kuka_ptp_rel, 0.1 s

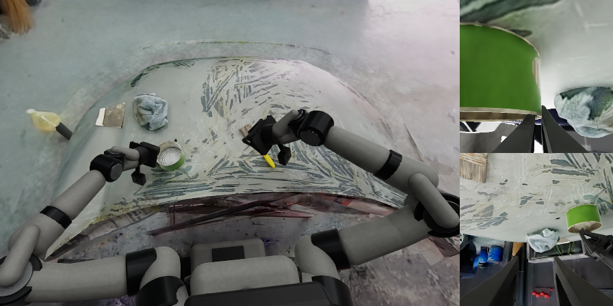R joints 43 127 92 -130 -52 -50 -1, 450 -71 1157, 40 49 -77, -77 64 1, 32. L joints 40 111 51 -129 -76 -30 -3, 507 247 1015, 59 -31 -74, 42 90 -4, 5. Torso joints 705. Base. Camera 97 38 1797, 43 -7 -90, -10 -99 3

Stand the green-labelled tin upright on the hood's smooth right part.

R: GRIP(32.3)
L: PTP_REL {A1 -1.49, A2 -0.89, A3 0.25, A4 -0.59, A5 0.89, A6 -1.83, A7 0.00}
L: GRIP(0.0)
